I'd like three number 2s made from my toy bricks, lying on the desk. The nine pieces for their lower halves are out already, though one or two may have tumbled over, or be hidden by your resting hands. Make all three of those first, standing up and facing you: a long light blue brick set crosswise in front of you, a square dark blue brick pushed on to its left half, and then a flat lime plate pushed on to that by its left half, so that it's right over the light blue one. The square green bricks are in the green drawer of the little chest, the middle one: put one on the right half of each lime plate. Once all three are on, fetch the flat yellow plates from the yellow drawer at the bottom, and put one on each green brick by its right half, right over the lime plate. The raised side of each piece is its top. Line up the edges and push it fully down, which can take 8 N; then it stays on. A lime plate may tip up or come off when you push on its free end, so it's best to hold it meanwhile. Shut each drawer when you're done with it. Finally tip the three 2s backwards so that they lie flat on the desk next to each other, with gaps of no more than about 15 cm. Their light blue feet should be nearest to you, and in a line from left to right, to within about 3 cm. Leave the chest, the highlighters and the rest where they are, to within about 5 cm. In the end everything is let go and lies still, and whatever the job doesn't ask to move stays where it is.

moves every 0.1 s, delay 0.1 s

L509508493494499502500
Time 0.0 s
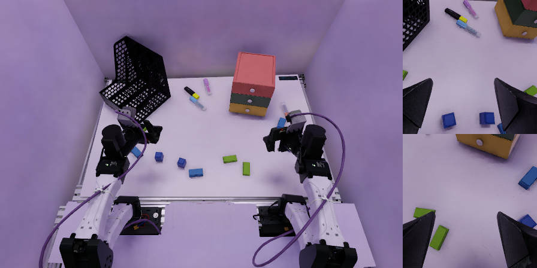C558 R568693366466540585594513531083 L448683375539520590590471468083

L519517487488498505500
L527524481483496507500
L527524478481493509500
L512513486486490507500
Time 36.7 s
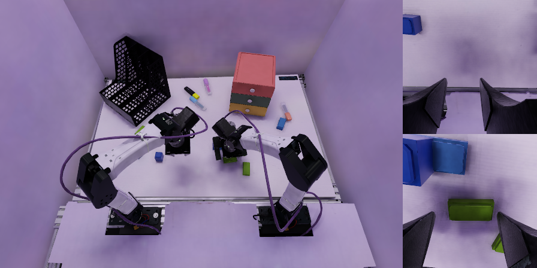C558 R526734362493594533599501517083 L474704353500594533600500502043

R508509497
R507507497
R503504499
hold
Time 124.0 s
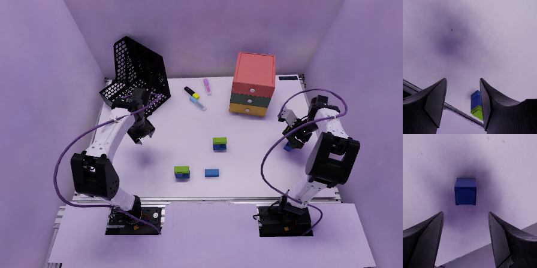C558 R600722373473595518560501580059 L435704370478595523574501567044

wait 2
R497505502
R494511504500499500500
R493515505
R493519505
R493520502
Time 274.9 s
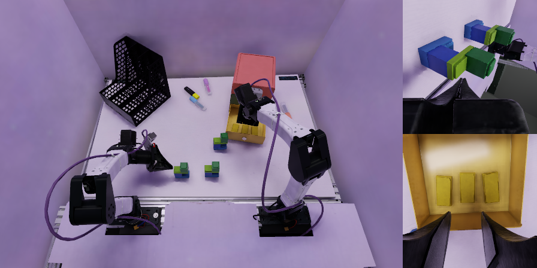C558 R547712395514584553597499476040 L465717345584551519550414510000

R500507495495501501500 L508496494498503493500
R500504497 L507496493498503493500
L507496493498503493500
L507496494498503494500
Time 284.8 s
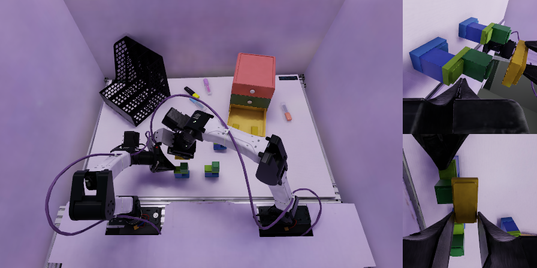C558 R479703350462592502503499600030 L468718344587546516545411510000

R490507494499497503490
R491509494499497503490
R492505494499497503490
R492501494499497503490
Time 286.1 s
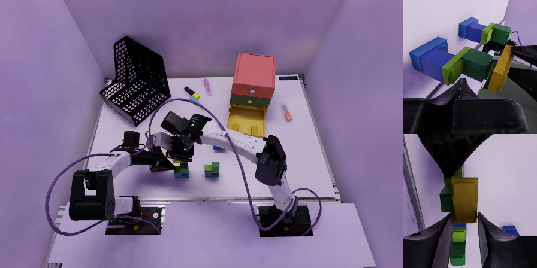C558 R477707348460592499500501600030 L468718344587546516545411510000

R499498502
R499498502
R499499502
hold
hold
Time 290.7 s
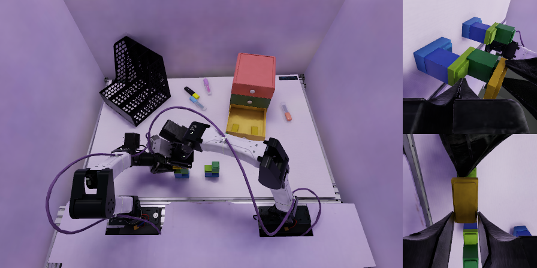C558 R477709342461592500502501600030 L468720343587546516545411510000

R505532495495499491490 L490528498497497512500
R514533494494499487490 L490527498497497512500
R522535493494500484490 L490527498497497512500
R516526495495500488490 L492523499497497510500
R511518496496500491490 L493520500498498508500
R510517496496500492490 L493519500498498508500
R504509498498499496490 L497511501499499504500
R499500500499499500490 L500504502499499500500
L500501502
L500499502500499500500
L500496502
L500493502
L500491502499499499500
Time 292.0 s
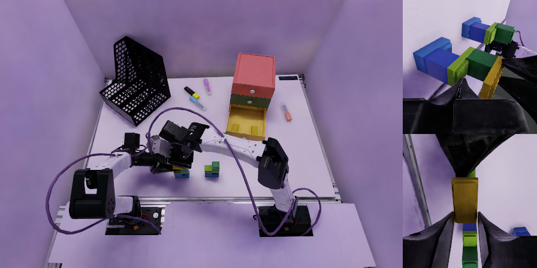C558 R477710342462592500502500600030 L468720343587546516545411510000

L500492502
L500494503
R498500499 L500494505
R497501500 L500494505
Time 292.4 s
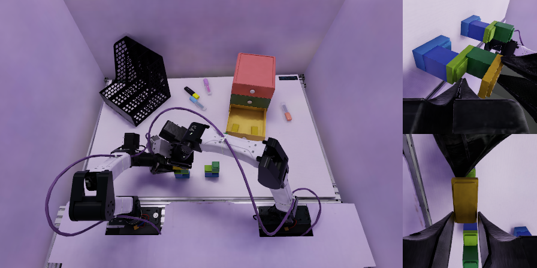C558 R477710342462593500502501600030 L468719342587546516545411511000

R497501501 L500494506
R498502501 L500494506
R498501501 L500494505
L500496504
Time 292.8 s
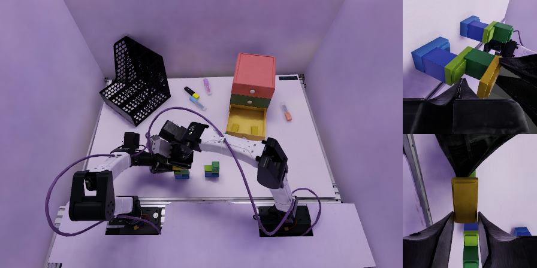C558 R477710342462593499501502600030 L468718343587546516545411510000

L501498501
hold
hold
hold
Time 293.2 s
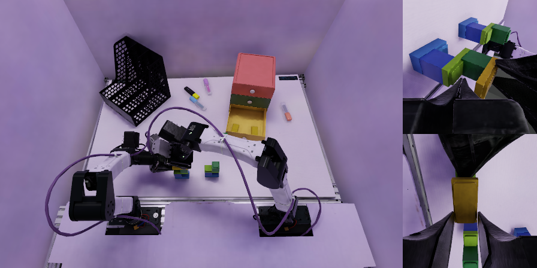C558 R476710342462593499501501600030 L468718344587546517545411511000

R499501501501500500514 L497500500
R499500501501500500514 L494501499
R499501501501500500512 L490501498
L487502498
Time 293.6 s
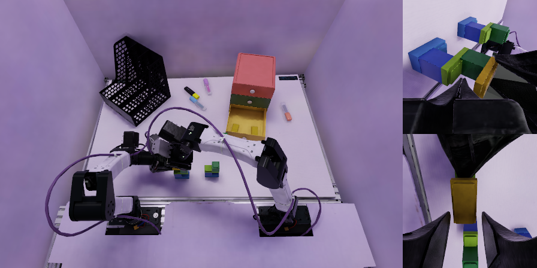C558 R476710342462593499501502600042 L468717344587546517544411512000

R500494501 L484503496
R501490501 L482503494
R501484501 L478496491501503501500
R503482500 L475489489501503501500
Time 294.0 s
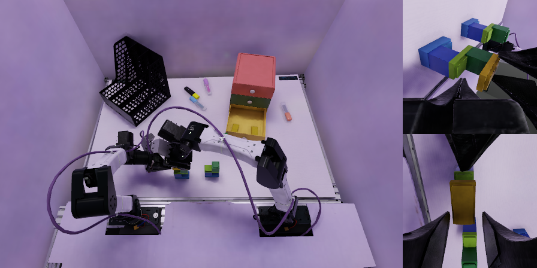C558 R475708343461592500501501600043 L462717345587546519544411513000

R508481501499504498500 L483475489501504500500
R513483502499507496500 L494465488499505499500
R517484503499509496500 L503458487498505499500
R522489506499514496500 L508454489498504499500
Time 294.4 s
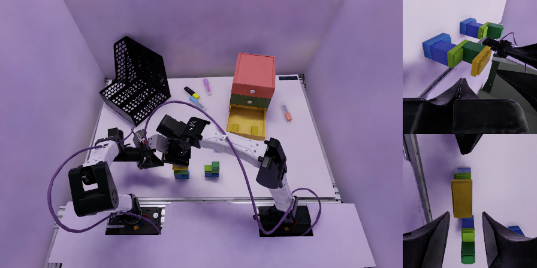C558 R474702343458591501501500600043 L456710346586546520545411510000

R528494510499518496500 L510451491498503499500
R533495514499522497500 L511451492497502499500
R531494512500519497500 L509466492494501498500
R531491513501520499500 L516472497494500498500
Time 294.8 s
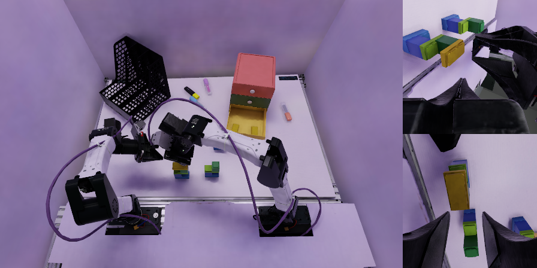C558 R478702345462592504513501599043 L458695346587546519546411505000

R531489515502522501500 L524475501493500498500
R531492513502522501500 L525476505495500499500
R536493519503526502463 L529482514
R537493521504528502463 L532491521499497500500
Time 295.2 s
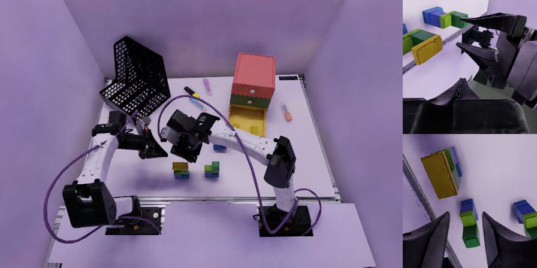C558 R485702349464593510528501596038 L465687346588545514544411509000

R540495523504531502473 L533499523500497501500
R542494526504533502500 L530504525501496502500
R542495526504534502500 L516507522501494503500
R542496525504534502500 L507510518501494503500
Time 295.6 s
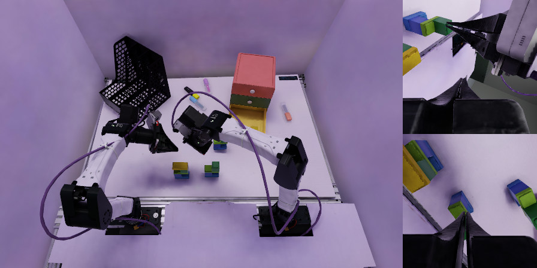C558 R495703355468593520551499586002 L475683349590543512542410509000

R543497524504534502500 L501512513500494504500
R543497524504534502500 L499514510500496504500
R544497524504534501500 L498515507499497504500
R544497524505535501500 L498515506500498504500
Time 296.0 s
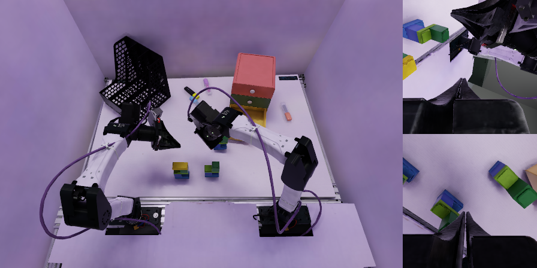C558 R505703362474592530573499568002 L477683352589542515541409509000

R544498523505534501500 L498514504499498504500
R545499521505534501500 L499511503499498503500
R546498522505534501500 L500506501
R546498522505535500500 L500502500
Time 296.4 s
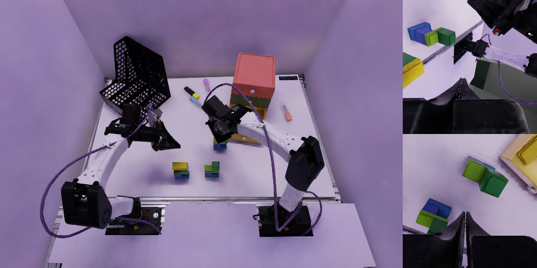C558 R516704368484591537590498545002 L476686353587546517544411511000

R546498521505535500500
R546499520504534500500
R547501519504534499500
R548500519504534499500
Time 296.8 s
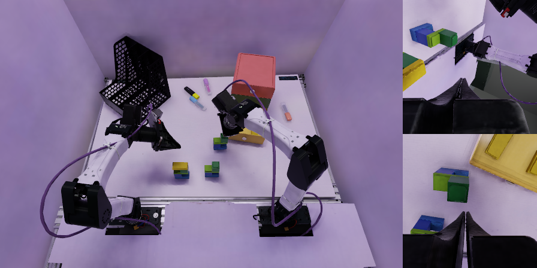C558 R526705376494590543599498517002 L476687353587546517545411511000

R548502517503534499500
R548503516503534498500
R548504516502534498500
R548506516501534497500
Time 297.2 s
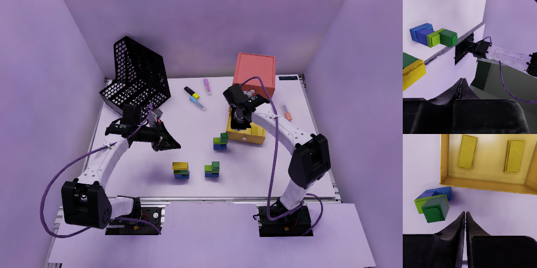C558 R536704383505589546599501488002 L476687353587546517545411511000

R548507516500534497500
R545506516501532496500
R536502511501526496500
R531500508502523496500
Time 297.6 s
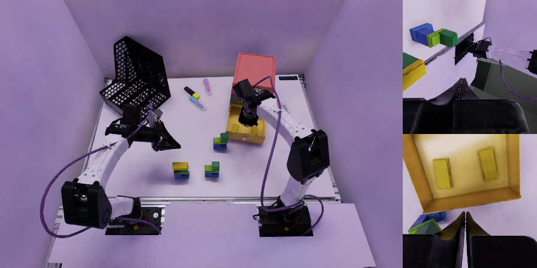C558 R547707389517589542592501461002 L476687353587546517545411511000

R528500506501520497500
R528501505501519496500
R527501504500517496500
R524501502500515496500
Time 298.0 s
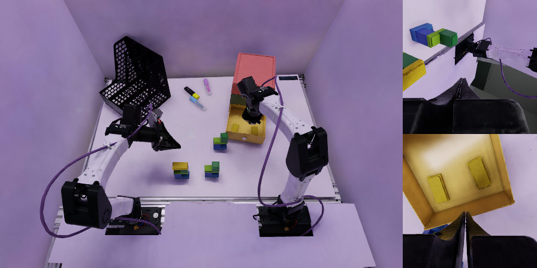C558 R552707392522589540585502448002 L476687353587546517545411511000

R520503501500512496500
R519504500500511496500
R518506500500510495500
R518508500500510495500
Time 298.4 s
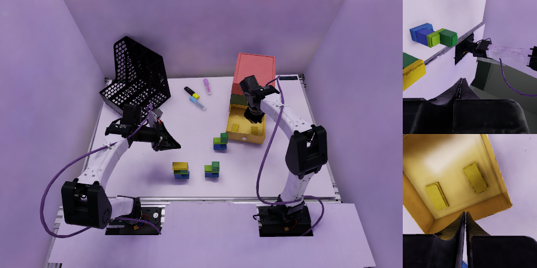C558 R554708394525589539581503442002 L476687353587546517545411511000

R517507499500509495500
R516505499500508496500
R515503498500507496500
R514503498500506495500
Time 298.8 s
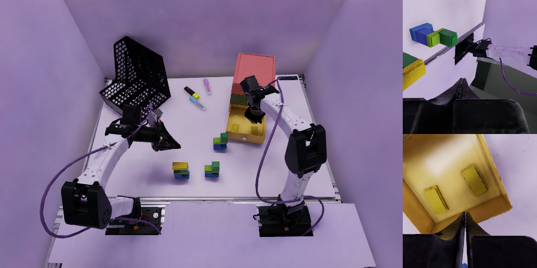C558 R555709394526589538579503439002 L476687353587546517545411511000

R513503497500506495500
R513503497500506495500
R511503497500505496500
R509503496499503497500
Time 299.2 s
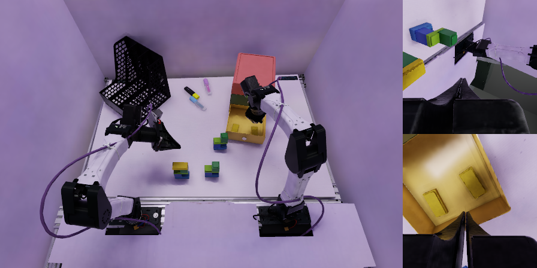C558 R557709395529588538578502437002 L476686353587546517545411511000

R506504495498502498500
R504504495
R501503496
R500502496
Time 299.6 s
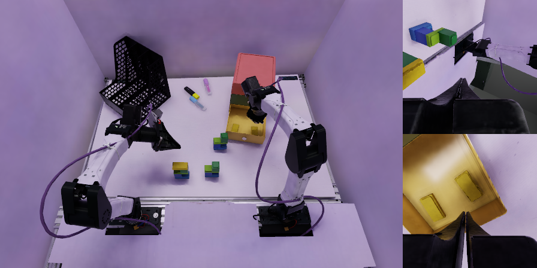C558 R558710394532587537576501435002 L476686353587546517544411511000

R500501498
hold
hold
hold
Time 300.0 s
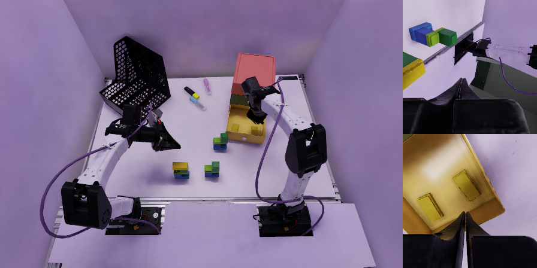C558 R559710394532588536576499435002 L476686353587546517544411511000

hold
R500506501
R501512501
R502518502
R502520505
R501519509503499501500
R499518511503499501500
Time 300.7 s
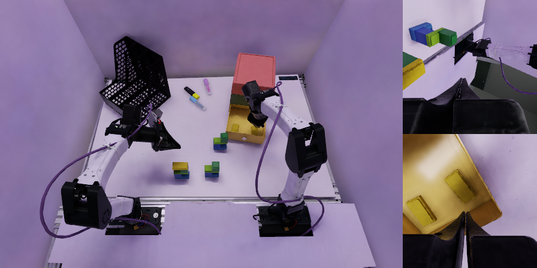C558 R561716392533588533575497434002 L476686353587546517544411511000

R498517512504498501500
R499517513503498501500
R500517512503498501500
R500517512503498501500
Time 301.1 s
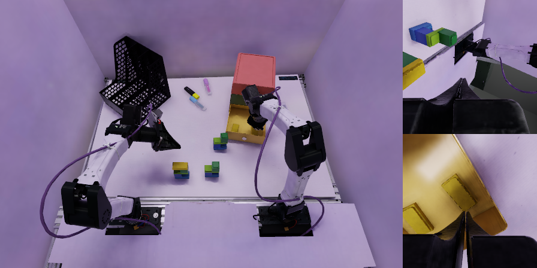C558 R561722393534588533574497433002 L476686353587546517544411511000

R499517511503497501500
R499516511503497501500
R498514512503497502500
R499514512503497502500
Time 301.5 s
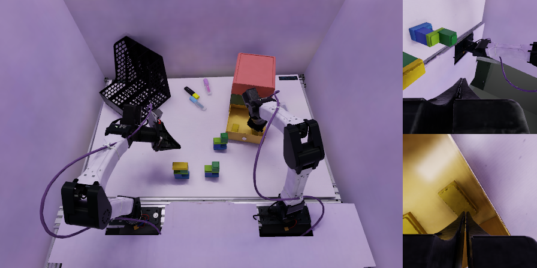C558 R562727394534588533574497433002 L476686353587546517544411511000

R498509510503497502500
R496505508503497502500
R494506503500497502500
R494509498498497502500
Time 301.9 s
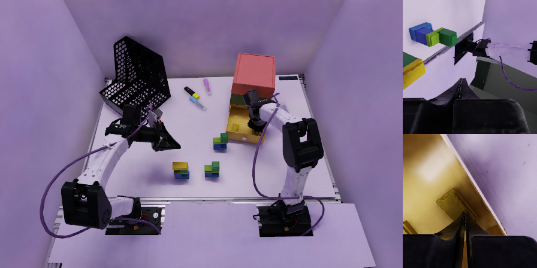C558 R563731395534588534574497433002 L476686353587546517544411511000

R495513493495497502500
R495518488492497502500
R495517488492497502500
R495517489493497502500
R486515492494496505500
